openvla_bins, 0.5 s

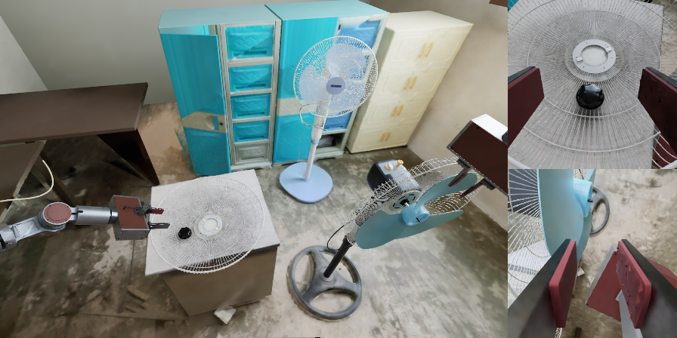R 487 43 569, 4 59 81, 40 73 -55, 26. L -323 174 853, 66 18 73, 51 59 -62, 63. Base. Camera 886, 0 -71 -70

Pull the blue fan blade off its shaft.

112 116 123 114 136 130 76 121 120 118 129 127 128 192 128 128 128
